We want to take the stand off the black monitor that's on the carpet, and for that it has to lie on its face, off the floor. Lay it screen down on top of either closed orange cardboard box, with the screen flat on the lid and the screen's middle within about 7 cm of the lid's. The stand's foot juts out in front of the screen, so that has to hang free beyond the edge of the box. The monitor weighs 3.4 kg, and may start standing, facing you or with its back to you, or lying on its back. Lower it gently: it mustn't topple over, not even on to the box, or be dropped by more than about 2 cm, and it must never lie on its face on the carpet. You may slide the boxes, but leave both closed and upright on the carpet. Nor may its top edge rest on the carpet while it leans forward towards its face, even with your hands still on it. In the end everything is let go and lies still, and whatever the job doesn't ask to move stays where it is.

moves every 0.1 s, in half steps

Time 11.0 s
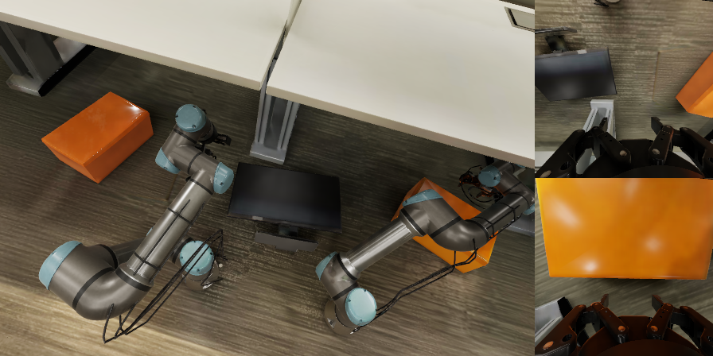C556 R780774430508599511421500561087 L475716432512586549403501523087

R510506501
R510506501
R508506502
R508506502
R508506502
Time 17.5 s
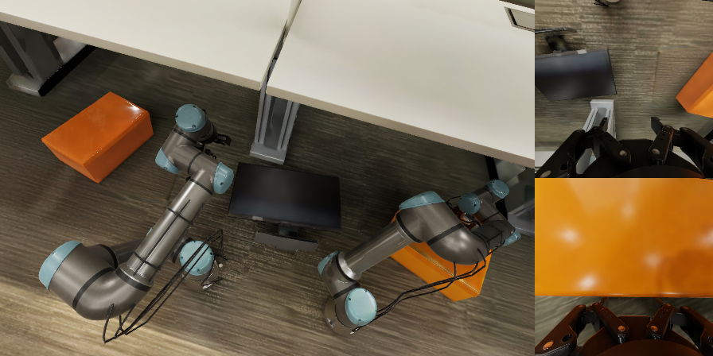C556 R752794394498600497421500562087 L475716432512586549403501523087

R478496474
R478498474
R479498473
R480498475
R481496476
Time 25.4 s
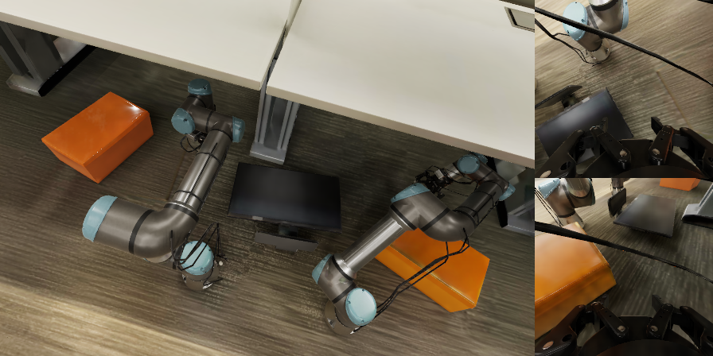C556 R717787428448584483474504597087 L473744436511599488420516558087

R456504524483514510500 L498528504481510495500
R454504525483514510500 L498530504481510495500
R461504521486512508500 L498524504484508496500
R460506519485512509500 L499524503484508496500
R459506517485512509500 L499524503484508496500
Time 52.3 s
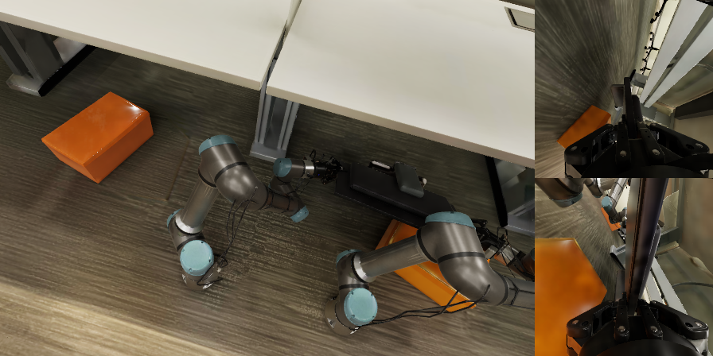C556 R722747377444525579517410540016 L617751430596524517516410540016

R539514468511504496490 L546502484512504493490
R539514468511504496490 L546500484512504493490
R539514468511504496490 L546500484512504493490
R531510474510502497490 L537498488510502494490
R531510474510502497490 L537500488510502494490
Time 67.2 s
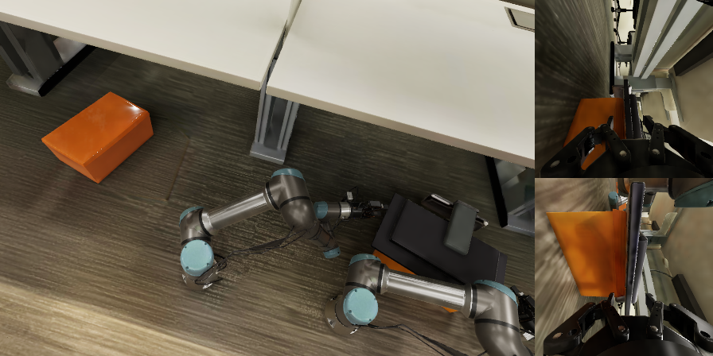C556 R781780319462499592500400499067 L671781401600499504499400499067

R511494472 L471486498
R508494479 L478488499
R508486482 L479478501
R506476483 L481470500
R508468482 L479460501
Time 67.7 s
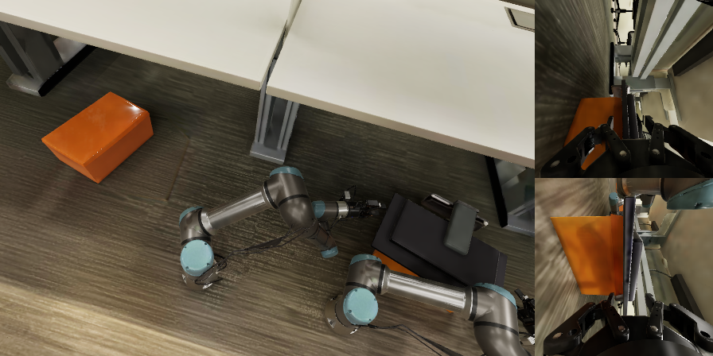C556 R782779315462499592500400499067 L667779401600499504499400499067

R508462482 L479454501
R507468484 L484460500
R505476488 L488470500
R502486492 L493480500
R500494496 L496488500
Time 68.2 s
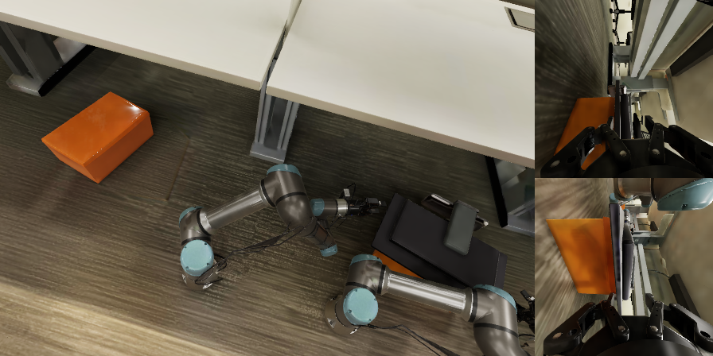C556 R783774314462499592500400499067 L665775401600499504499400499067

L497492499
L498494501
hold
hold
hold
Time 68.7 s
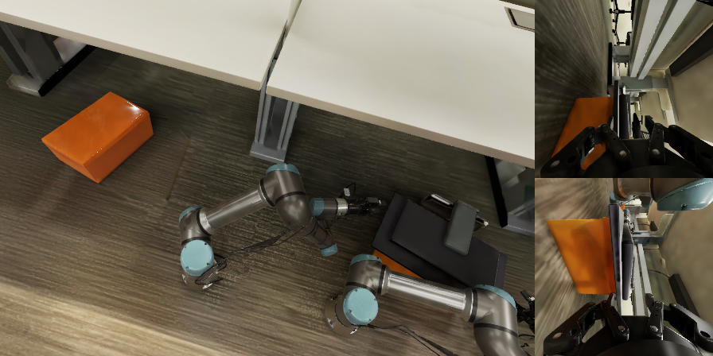C556 R783774313462499592500400499067 L665774401600499504499400499067

hold
hold
hold
hold
hold
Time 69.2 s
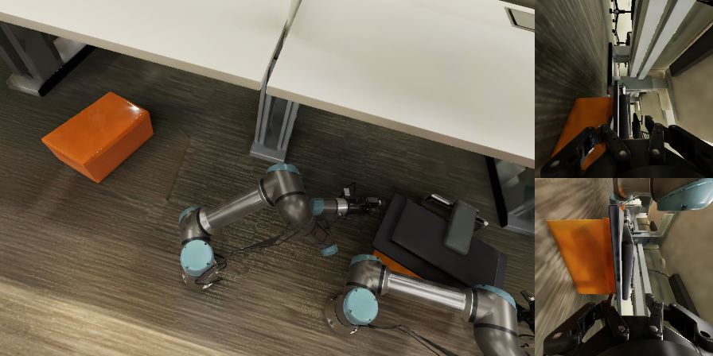C556 R783774313462499592500400499067 L665773401600499504499400499067

hold
hold
hold
hold
hold
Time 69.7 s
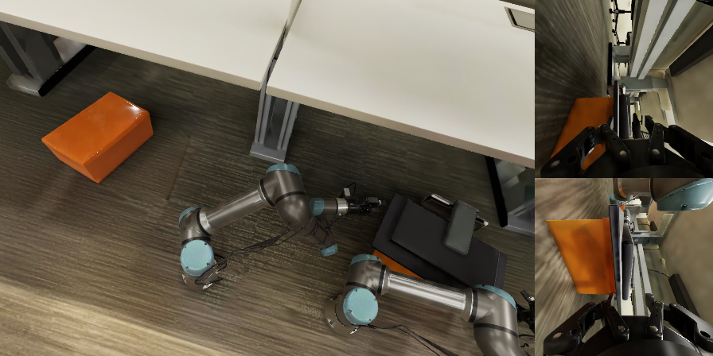C556 R783774313462499592500400499067 L665773401600499504499400499067

done
